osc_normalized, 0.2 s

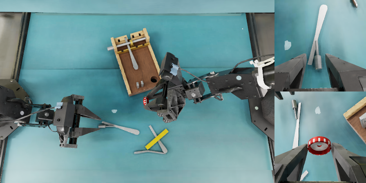R 11 -31 79, -8 78 -61, 89 -21 -40, 28. L -52 128 44, -5 -82 -58, -100 6 0, 25. Camera -134 -1 685, 28 1 -96, 1 -100 0

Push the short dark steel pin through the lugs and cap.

[0.105, 0.027, 0.025, 0.143, -0.129, 0.137, 1.00, 0.000, 0.000, 0.000, 0.000, 0.000, 0.000, 0.25]
